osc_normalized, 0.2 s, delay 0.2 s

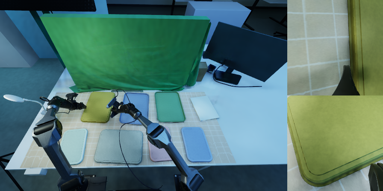R 467 194 53, 34 67 -66, 89 -46 -1, 0. L 487 433 56, 40 -28 -87, -6 -96 28, 54. Camera -43 -36 870, 63 -2 -78, 0 -100 2

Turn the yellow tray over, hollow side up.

[0.000, 0.000, 0.000, 0.000, 0.000, 0.000, 1.00, -0.002, -0.002, 0.000, -0.003, 0.001, -0.004, -0.09]
